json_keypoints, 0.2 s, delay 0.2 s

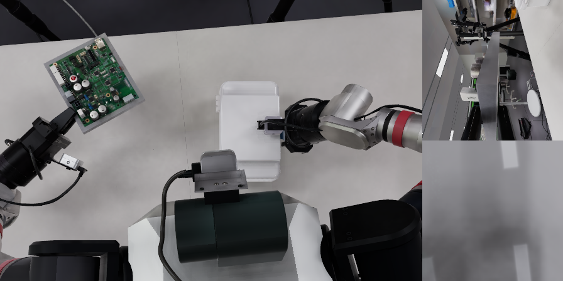R 260 -203 68, 4 35 -94, 99 -10 0, 47. L 329 311 211, 64 -77 -1, 0 1 -100, 16. Camera 85 14 1212, 15 -1 -99, -10 -100 0
{"right": {"points": [255.7, -244.6, 180.3, 226.8, -199.3, 67.8, 293.9, -206.2, 68.0]}, "left": {"points": [252.7, 403.6, 212.1, 329.4, 311.5, 193.0, 329.6, 311.3, 229.3]}}

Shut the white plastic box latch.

{"right": {"points": [254.8, -258.5, 164.8, 233.3, -193.5, 62.2, 290.1, -199.7, 62.3]}, "left": {"points": [252.7, 403.6, 212.2, 329.6, 311.5, 201.0, 329.7, 311.4, 221.0]}}
